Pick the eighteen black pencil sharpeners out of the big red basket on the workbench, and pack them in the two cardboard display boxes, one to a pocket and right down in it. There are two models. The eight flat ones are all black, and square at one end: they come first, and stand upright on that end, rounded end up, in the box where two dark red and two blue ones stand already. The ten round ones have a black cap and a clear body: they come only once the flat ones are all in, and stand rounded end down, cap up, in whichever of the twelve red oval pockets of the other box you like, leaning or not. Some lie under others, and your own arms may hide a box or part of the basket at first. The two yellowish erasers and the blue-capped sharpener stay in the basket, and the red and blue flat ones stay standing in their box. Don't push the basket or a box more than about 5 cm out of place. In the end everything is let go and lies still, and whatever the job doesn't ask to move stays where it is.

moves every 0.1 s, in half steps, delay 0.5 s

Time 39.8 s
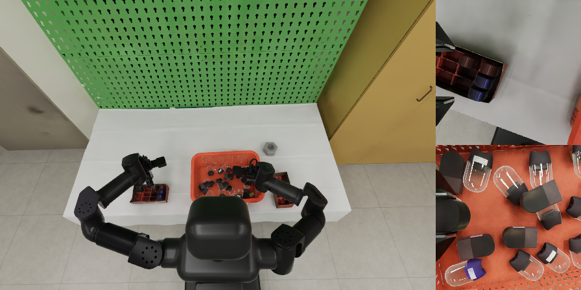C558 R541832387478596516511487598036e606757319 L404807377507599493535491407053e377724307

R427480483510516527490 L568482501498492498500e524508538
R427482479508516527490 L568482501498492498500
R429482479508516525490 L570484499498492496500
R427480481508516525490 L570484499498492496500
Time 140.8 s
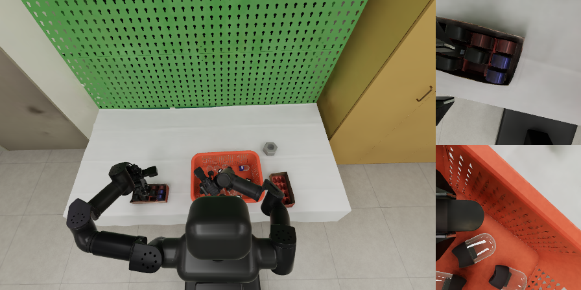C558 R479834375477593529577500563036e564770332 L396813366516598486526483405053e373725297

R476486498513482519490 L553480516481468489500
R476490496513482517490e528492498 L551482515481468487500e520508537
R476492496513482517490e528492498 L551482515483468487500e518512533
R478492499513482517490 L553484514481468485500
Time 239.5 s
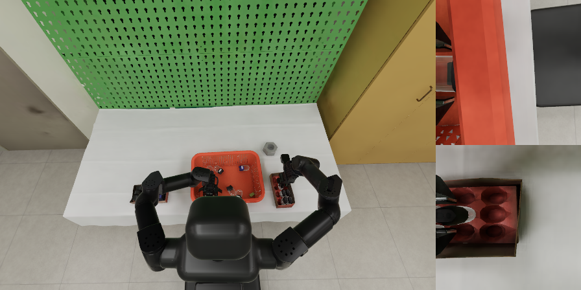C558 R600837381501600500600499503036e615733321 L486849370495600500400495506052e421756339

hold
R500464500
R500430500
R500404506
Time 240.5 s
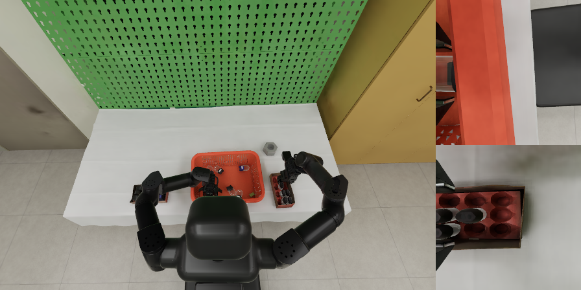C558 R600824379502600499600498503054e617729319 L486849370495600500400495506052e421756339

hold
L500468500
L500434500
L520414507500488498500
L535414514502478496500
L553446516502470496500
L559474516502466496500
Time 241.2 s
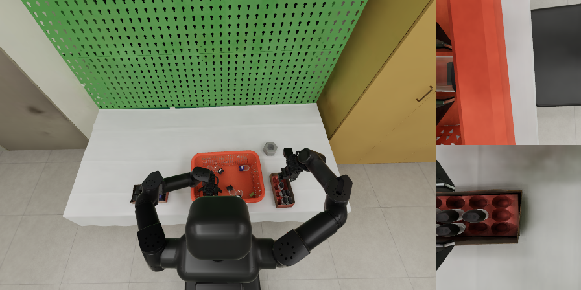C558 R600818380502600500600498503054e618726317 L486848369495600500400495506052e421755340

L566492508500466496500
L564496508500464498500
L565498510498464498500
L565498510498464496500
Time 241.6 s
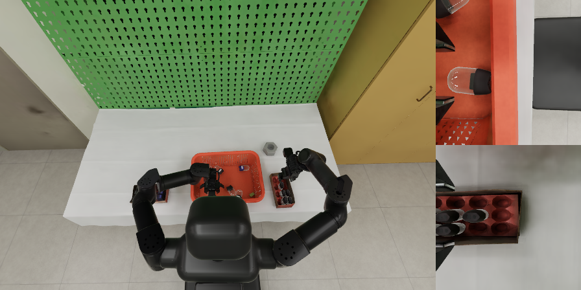C558 R600818380502600500600498503054e618726317 L491833371496600500400496495052e419752341

L563500510500466496500
L556502506500470498500
L540502503498478498500
L524514502498488498500
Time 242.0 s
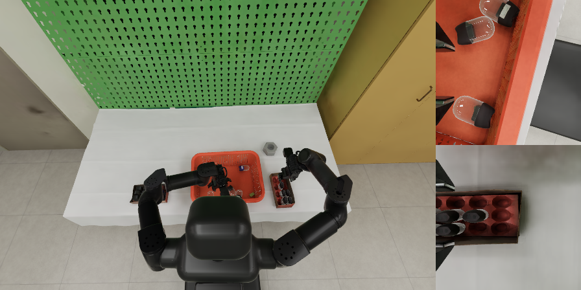C558 R600818380501600500600499503054e618726317 L503831375498600501405498469052e427754342

L514524501500492500500
L510526499500494500500
L508522497498494500500
L506518498
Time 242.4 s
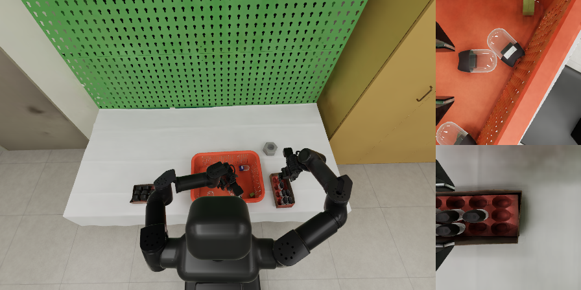C558 R600818380501600500600499503054e618726317 L514831377500600501414500448052e437758342

L506516498500496500500
L506516498
L504518498498496500500
L504516498
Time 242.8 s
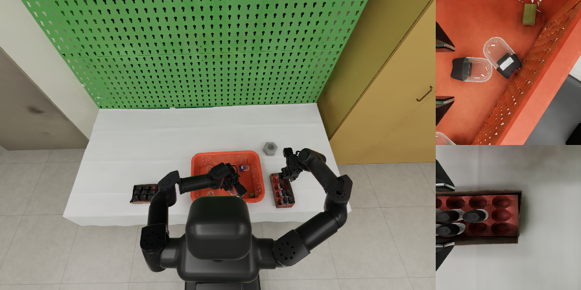C558 R600818380501600500600499503054e618726317 L517834378500600501418501443052e441760342

L502508498
L502504496
hold
hold
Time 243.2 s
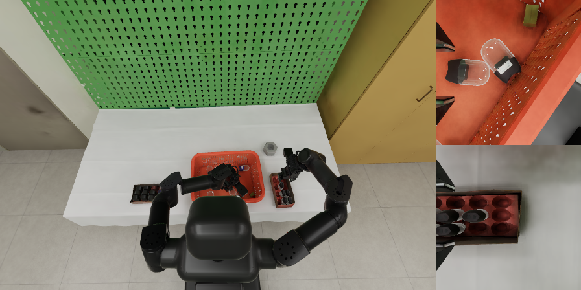C558 R600818380501600500600499503054e618726317 L518837378500600501419501441052e443761341

hold
hold
hold
hold
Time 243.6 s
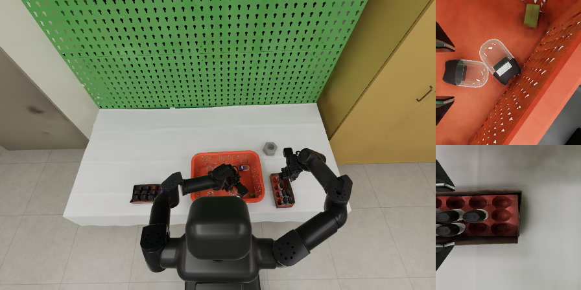C558 R600818380501600500600499503054e618726317 L519839378500600501420501440052e444762341

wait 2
L502504500500502500500
L504510498500506500500
L504512496500508500500
L504512496500510500500
L504512498500508500500
L504512500500506500500
L502514500
L500514498
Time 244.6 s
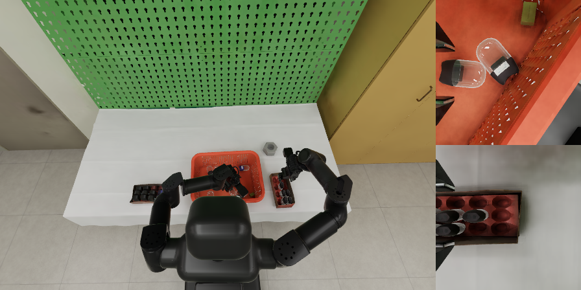C558 R600818380501600500600499503054e618726317 L519840378501600500418501442052e444762340

L498514498
L500514500
L500514500
L500514500
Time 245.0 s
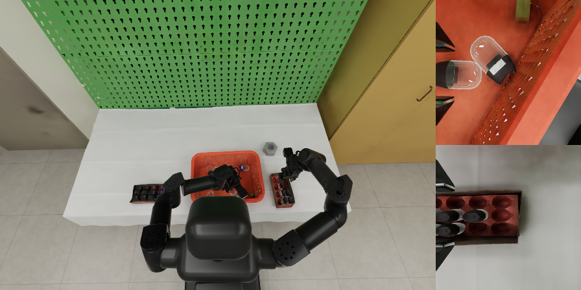C558 R600818380501600500600499503054e618726317 L520842378501600500415501447052e446762340

L500514500
L500512500
L500512500
L500514500
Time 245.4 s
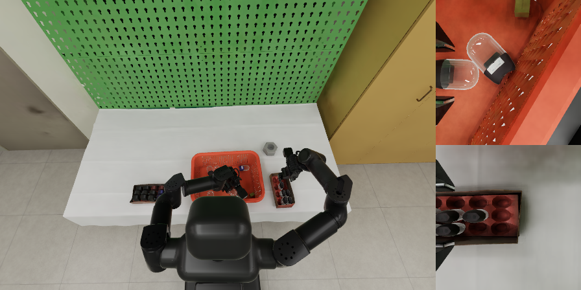C558 R600818380501600500600499503054e618726317 L520845378501600500415501447052e446763340

L500514500
L500514500
L500514500
L500514500
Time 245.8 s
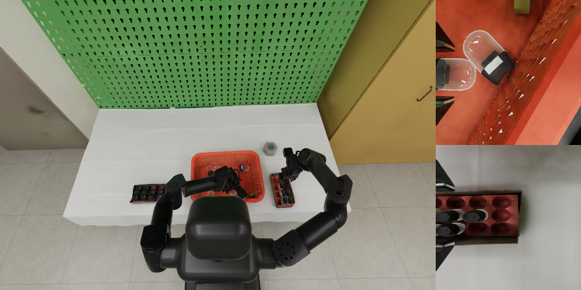C558 R600818380501600500600499503054e618726317 L520848378501600500415501447052e447764339

L500508500
hold
hold
hold
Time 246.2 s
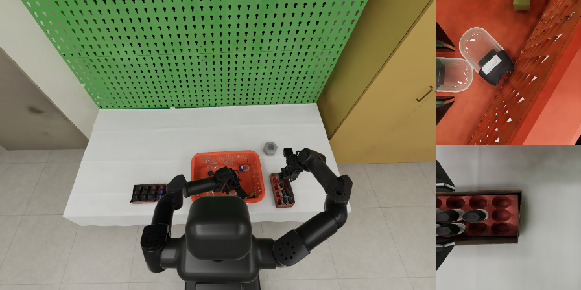C558 R600818380501600500600499503054e618726317 L520850378501600500415501447052e448765339

L500500500502502500460
L500500500502502500460
L500500498500500500460
L500500500500500500460
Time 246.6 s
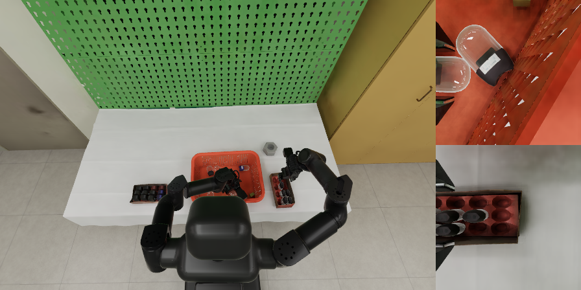C558 R600818380501600500600499503054e618726317 L520852378501600500415501447052e449765338

L500500500500500500460
L500500500500500500460
R486494501498492506500
R472486504493484510500
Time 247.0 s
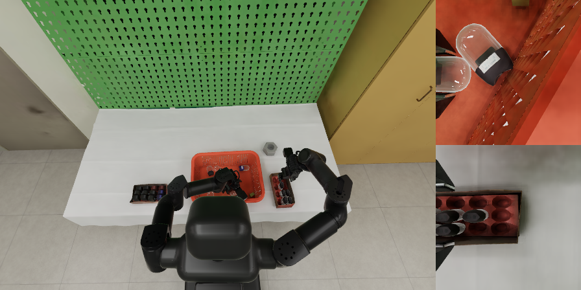C558 R600818380501600500600499503054e618726318 L520852378501600501415501447040e449765338

R463480510493480512500 L500470500
R459478509493478512500 L500440500
R472484506495484508500 L504440504502502500490
R467482508495482510500 L512448505514512499490
R461480507493476514500 L520450501524522500490
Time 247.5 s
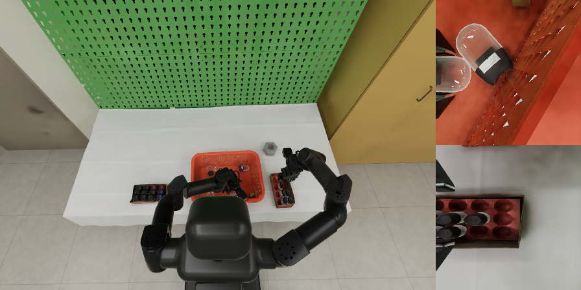C558 R598817380499600498600502508054e617726319 L520852378501600501415501447040e449765339

R451476511491474515500e466472534 L524456498526528502490
R451476509491474513500e464466532 L524466500526528502490
R461476509493472512500 L524470500528528502490
R457476509493472514500 L524470498528528500490
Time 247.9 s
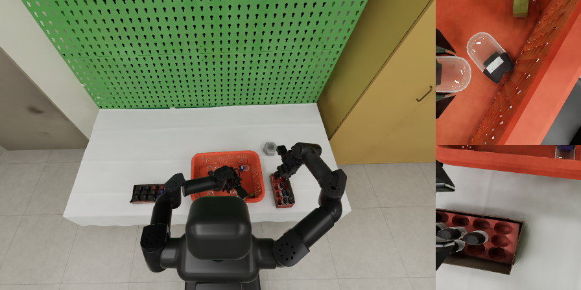C558 R591814381491599493597510521054e613724324 L521843377500600502414502449040e446763340

R456478505491472513500 L526470498526528500490e496494502
R454480505491472511500 L524472500526528502490e498496502
R456480505493472512500e462470524 L524472496526526502490
R456478505493472514500e462472522 L524472496526526500490
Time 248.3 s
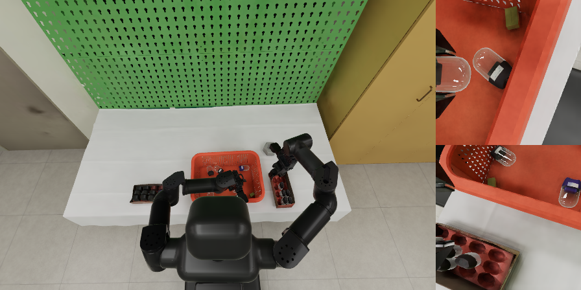C558 R581809382481597484590523537054e607720330 L525835378502598521406509466040e444759342

R464478506491472511500 L526472498528528500490
R459480507491472511500 L524472498528528502490
R457480507491474513500 L526472496526528502490
R458478505491474513500 L528470496526528502490e498496502
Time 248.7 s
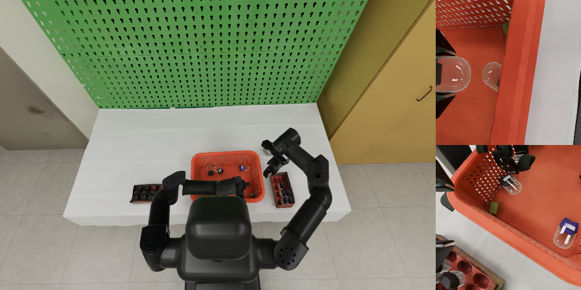C558 R571804383475593473578536552054e601716334 L530830378507592539402513487040e444757343

R458482505493474514500 L526470498528528502490e496498500
R456486503493472514500 L524472496526526500490
R460510491493480510500 L524474496526526500490
R469530480496488504500 L522476497524524502490
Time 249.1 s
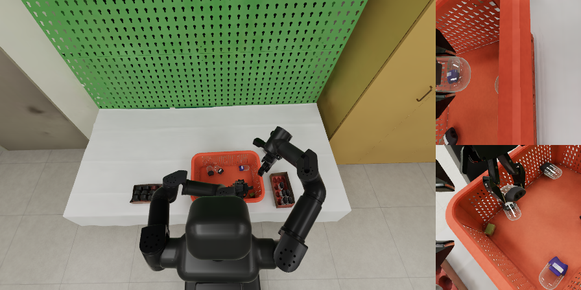C558 R562800384471588462561547563054e593713338 L535824377516583553401513509040e443755344

R479530481498494504500 L514484497516518501490
R483524483 L512486497512512501490e494506498
R489524485 L508488499510510501490e494512496
R491522483 L508492497506508500490
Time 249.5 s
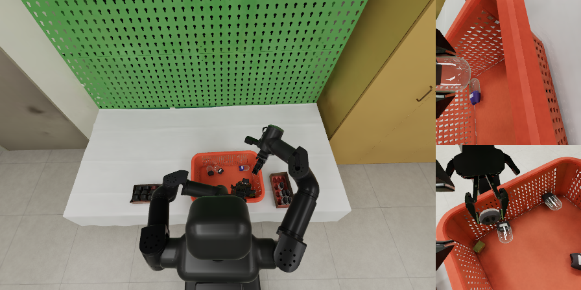C558 R553796384471583452544557570054e587713341 L541818377527571565405509530040e443753345

R493518485 L506492498506506500490
R495516490 L506492500506506500490
R495516492 L506494498506506500490
R495514490 L508494499506506498490e494514494
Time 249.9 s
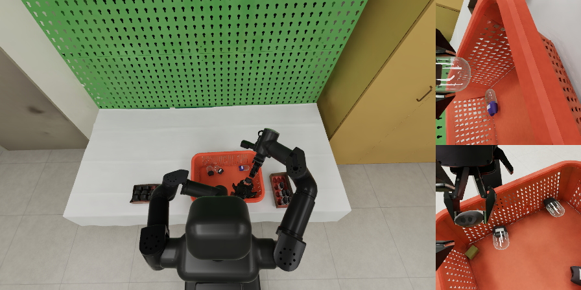C558 R549801381471581450540558571054e586715342 L544815377534564569409503542040e443752345

R495514490 L508494497506506498490e494516494
R497512492 L504498496
R496508494 L502498498
R498502498 L502496500
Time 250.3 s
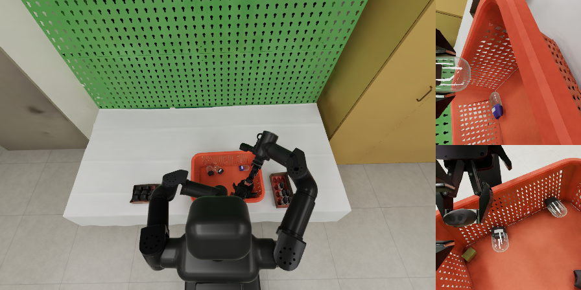C558 R548804379471581450540558571054e587717342 L545814377537561570411501546040e442753345

hold
hold
R498504502498500500460
R496504504498500500460
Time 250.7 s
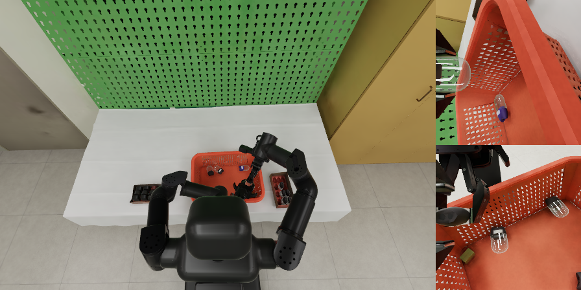C558 R547807377471581449539558571054e587718342 L546813377539559571412500548040e442754344

R496504504500500500460
R498504502500500500475
R498502500500500500477
R500502500500500500477
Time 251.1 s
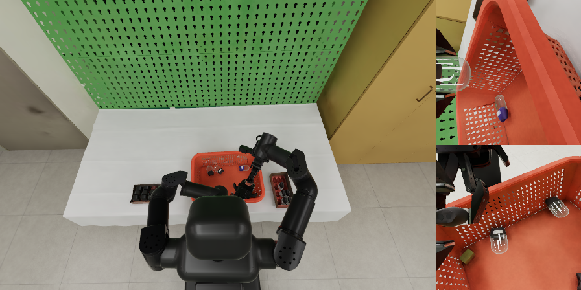C558 R547807377471581449539559571049e587718342 L546813376539559571412500548040e442754344

R500502500500500500477
hold
L502500500500502500514
L502500500500502500514
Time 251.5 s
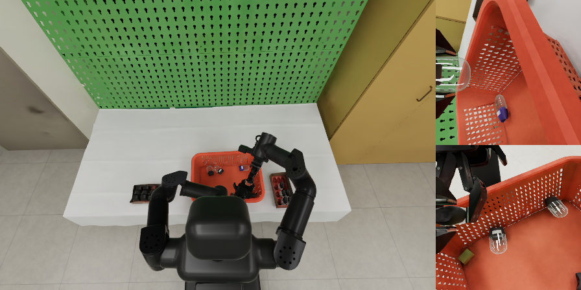C558 R546807378471581449540559570024e586718342 L546813376539559571413500548040e442754344

L500498500500500500512
L498502498
hold
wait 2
L489490485
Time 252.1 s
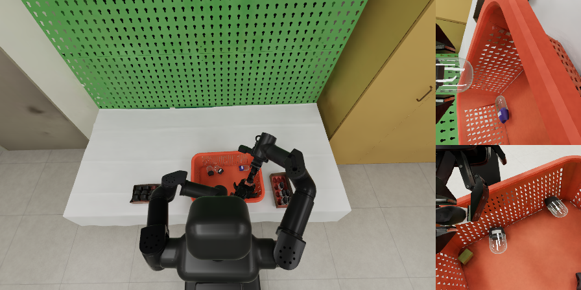C558 R546807377471581449540559570024e586718342 L546812377540559570413500549050e442754344

L478478470
R517482515502506496490 L460478465492496503500
R534466528505512492490 L446482468484492505500
R552474530509524487490 L439496486478488507500
R563492522511532481490 L434512500473486510500e455500491
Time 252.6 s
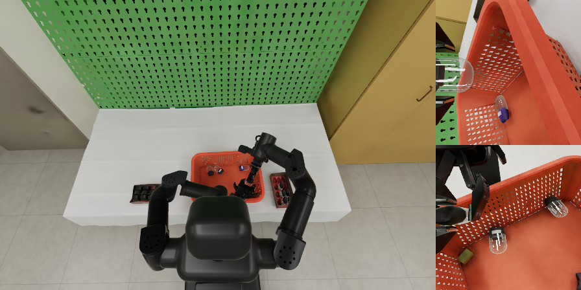C558 R546807377471581449540559570024e586718342 L546812376540559571413500549052e441754344

R563500514511534481490 L431518507471484510500e457502491
R559498514513534483490 L431522505469484510500
R559500512511534483490 L431522507471484510500
R559500512511534483490 L431520511471484510500
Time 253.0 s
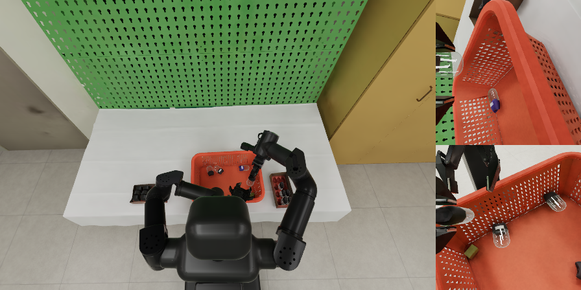C558 R551804381471583452546556569024e587716342 L537810369535566566411502545052e435752344

R557502514511534483490 L431520511471484510500
R559504514511534483490 L431520513471484510500
R559508512511534483490 L431522511471482510500
R559510512511534485490 L431520511471482510500
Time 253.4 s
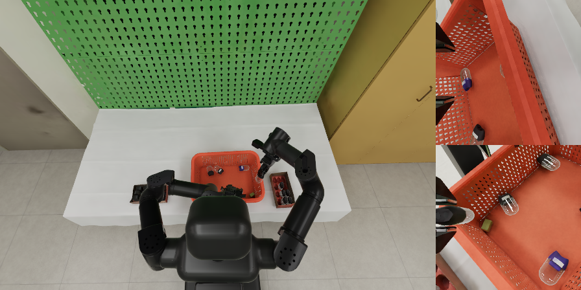C558 R564804384474591467569541559024e594715338 L524814368524581553407504536052e427751343

R559512512511536485490 L431522511471484512500
R561512512511536483490e521500483 L429522513471484512500
R561514510509534485490e521494483 L431524511473484510500
R563510510509530483490 L439522510477484510500e488506493
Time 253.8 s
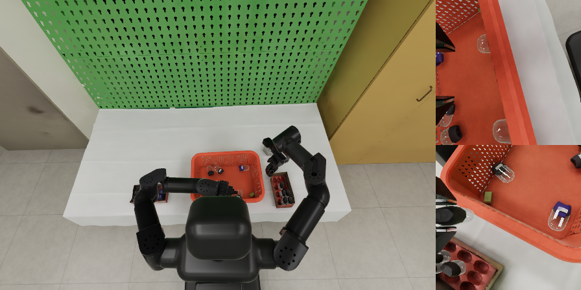C558 R577805387481596481586525543024e599716335 L511819368512593535403503525052e421749342

R544508505507522488490 L457516509483488507500
R522516501504512494490 L478524505490494503500
R514526501502508496490 L484530503494496502500
R510530497500506498490 L488530499496498502500
